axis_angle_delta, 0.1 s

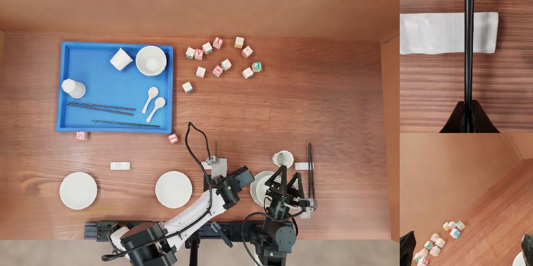R 234 -309 201, 94 -33 1, -25 -73 -63, 91. L 191 -91 35, 3 1 -100, 0 -100 -1, 4. Camera 296 -4 940, 8 -3 -100, 2 -100 3

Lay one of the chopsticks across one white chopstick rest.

right rotation: -0.21 -0.95 -0.24 0.1
left position: -0.5 0.3 -2.7; rotation: 0.92 0.32 0.23 2.9; gripper: 0.0
